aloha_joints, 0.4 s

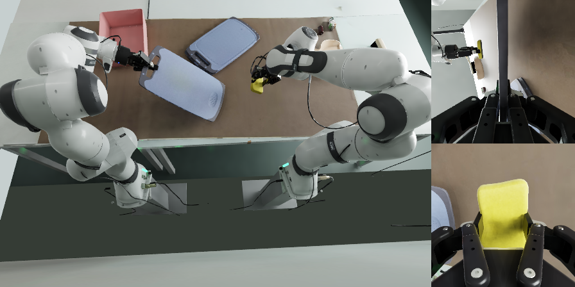R joints 26 -22 -8 -157 27 143 8, 381 -220 102, 7 37 -92, -14 -91 -38, 51. L joints 31 -13 -24 -139 -62 91 -132, 407 254 201, -11 -88 -46, 14 45 -88, 8. Camera -289 23 1041, 36 -2 -93, -4 -100 1
[0.536, -0.229, -0.425, -2.434, -1.088, 1.586, -2.309, 0.09, 0.460, -0.387, -0.138, -2.732, 0.473, 2.503, 0.139, 0.58]

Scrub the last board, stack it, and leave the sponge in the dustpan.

[0.534, -0.189, -0.432, -2.583, -1.246, 1.719, -2.203, 0.00, 0.596, 0.044, -0.022, -2.425, 0.614, 2.657, 0.234, 0.13]
